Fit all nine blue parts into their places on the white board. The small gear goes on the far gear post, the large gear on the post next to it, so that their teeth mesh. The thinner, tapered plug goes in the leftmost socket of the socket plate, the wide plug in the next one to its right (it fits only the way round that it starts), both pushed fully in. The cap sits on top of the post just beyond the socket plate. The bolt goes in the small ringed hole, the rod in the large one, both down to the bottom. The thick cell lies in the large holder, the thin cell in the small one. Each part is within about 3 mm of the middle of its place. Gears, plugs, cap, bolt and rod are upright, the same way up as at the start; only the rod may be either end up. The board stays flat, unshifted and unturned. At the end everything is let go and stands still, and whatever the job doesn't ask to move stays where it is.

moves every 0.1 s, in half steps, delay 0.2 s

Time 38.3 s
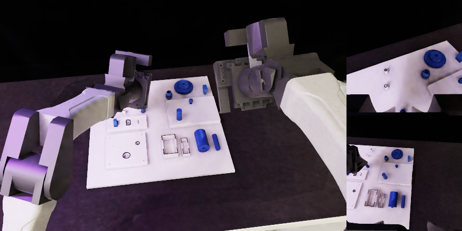C547 R534629377484570570598502521073 L474672424523557579596500472027

L499504506
L500486508506500499500
L501482506506500499500
L501486504
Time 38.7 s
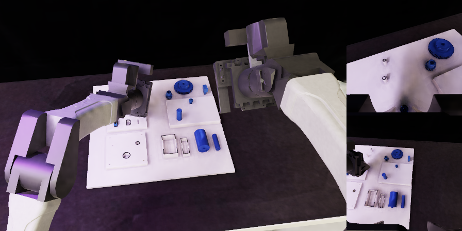C547 R534629377484570570598502521073 L474678424521559578596501473027

L500490500
L500492498
L500492498
L500494498
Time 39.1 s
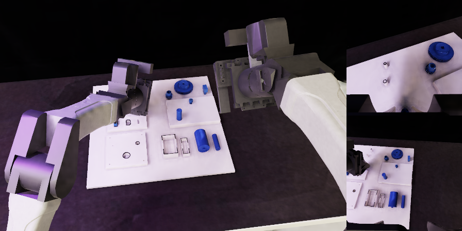C547 R534629377484570570598502521073 L474677425521558579596501473027

L500494498
L500494498
L500494498
L500494498
L500494498
L500494498
L500494498
L500494498
L500494498
L500494498
L500494498
L500496498
L500496498
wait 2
L499506496
L499506496
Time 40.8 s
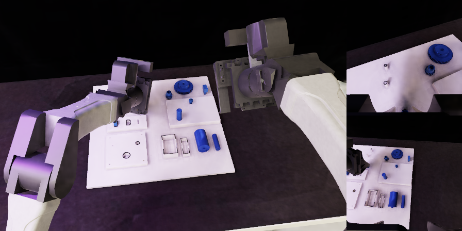C547 R534629377484570570598502521073 L474676425521557579596501473027

L500506498
hold
hold
hold
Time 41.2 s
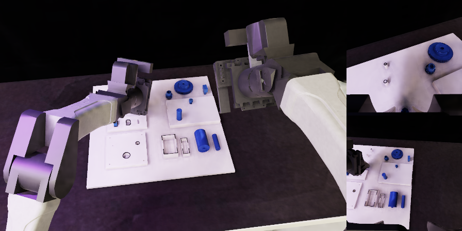C547 R534629377484570570598502521073 L474677424521558579596501473027

L502502498
L504504499500502500500
L504504499
L504504499
L504504499
L504504499
L504504499
L504504499
L504504499
L502504498
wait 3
L501498504
hold
hold
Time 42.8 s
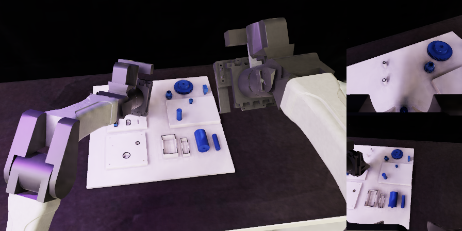C547 R534629377484570570598502521073 L474677424521558578596501473027

hold
hold
hold
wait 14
L500504498
